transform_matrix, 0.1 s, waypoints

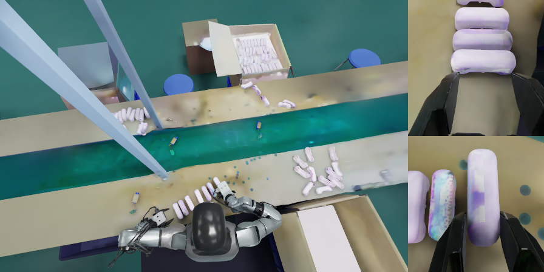R 215 -70 59, 58 31 -75, 48 -88 1, 27. L 87 215 59, 37 -70 -61, -89 -46 0, 50. Camera 76 15 1117, 40 0 -92, -4 -100 -2
right matrix: 0.657 0.478 0.584 0.215 0.361 -0.879 0.313 -0.070 0.662 0.005 -0.749 0.059; gripper: 0.027
left matrix: 0.282 -0.886 0.369 0.087 -0.539 -0.465 -0.703 0.215 0.794 -0.001 -0.608 0.059; gripper: 0.050

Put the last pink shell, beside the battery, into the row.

right matrix: 0.661 0.472 0.583 0.215 0.358 -0.882 0.308 -0.070 0.660 0.005 -0.752 0.059; gripper: 0.016
left matrix: 0.285 -0.882 0.375 0.085 -0.543 -0.471 -0.696 0.217 0.790 -0.006 -0.613 0.057
